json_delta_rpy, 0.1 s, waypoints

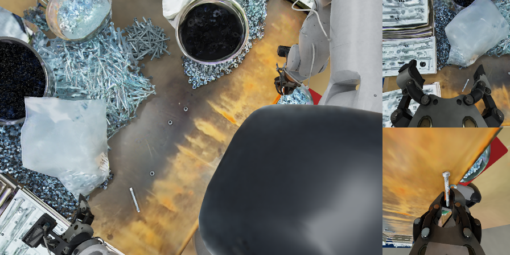R 101 -472 17, 0 0 -100, -91 -42 0, 11. L 462 255 256, 81 -9 -58, -12 -99 -1, 121. Camera 202 30 1071, 11 -18 -98, -86 -51 0

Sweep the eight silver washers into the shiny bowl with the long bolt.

{"right": {"position": {"x": -26.6, "y": -12.3, "z": 1.0}, "rotation": {"roll": -0.2, "pitch": 0.2, "yaw": -0.6}, "grip": 0.04}}
